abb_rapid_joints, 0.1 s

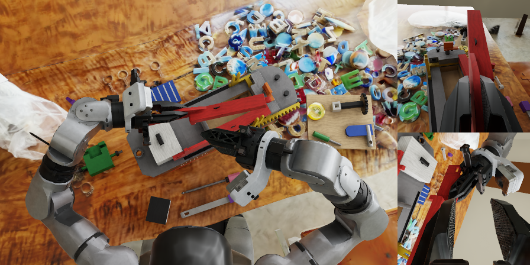R joints -87 -72 23 -14 30 -6 68, 239 -18 272, 26 85 -45, 16 42 89, 31. L joints -75 65 -27 2 -72 46 -54, 307 37 205, 17 -96 -24, -98 -19 6, 7. Camera 117 -2 846, 23 1 -97, 4 -100 0
T_ROB_R: MoveAbsJ [-86.9,-71.5,23.3,-13.8,30.0,-6.3,68.3], vmax, fine, tool0;
T_ROB_R: g_MoveTo 31.5;
T_ROB_L: MoveAbsJ [-75.3,65.5,-26.8,1.7,-71.6,45.6,-53.5], vmax, fine, tool0;
T_ROB_L: g_MoveTo 6.6;

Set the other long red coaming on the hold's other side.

T_ROB_R: MoveAbsJ [-88.2,-67.8,23.2,-6.9,33.4,-11.4,73.8], vmax, fine, tool0;
T_ROB_R: g_MoveTo 32.1;
T_ROB_L: MoveAbsJ [-78.1,64.5,-29.3,2.7,-68.5,47.7,-51.1], vmax, fine, tool0;
T_ROB_L: g_MoveTo 0.0;
